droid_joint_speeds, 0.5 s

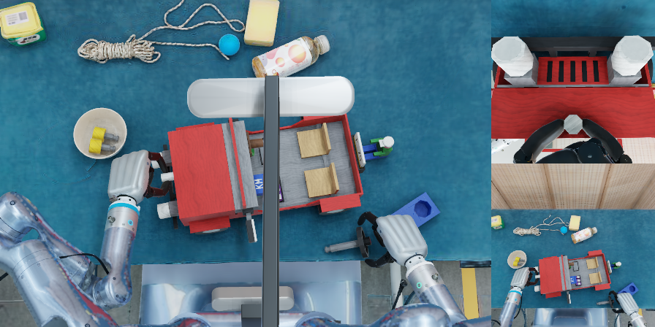R joints 10 -79 -11 -99 -85 67 -11, 204 -242 45, -12 76 -63, 99 16 0, 73, tips -39 88 127, -52 144 137, -53 87 95, -55 85 65, -70 83 53. L joints -49 -88 9 -122 32 99 15, 328 178 122, 13 -78 -62, 99 16 1, 16, tips 19 102 111, 43 111 135, 38 76 82, 48 75 63, 62 70 51. Camera 49 14 1346, 25 0 -97, 0 -100 0

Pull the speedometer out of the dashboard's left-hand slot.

[0.30, 0.43, 0.05, -0.63, 0.21, -0.20, -0.02, 0.23, 0.000, 0.000, 0.000, 0.000, 0.000, 0.000, 0.000, 0.000, 0.000, 0.000, 0.000, 0.000, 0.000, 0.000, 0.000, 0.00, 0.00, 0.00, 0.00, 0.00, 0.00, 0.00, 1.00, 0.000, 0.000, 0.000, 0.000, 0.000, 0.000, 0.000, 0.000, 0.000, 0.000, 0.000, 0.000, 0.000, 0.000, 0.000]
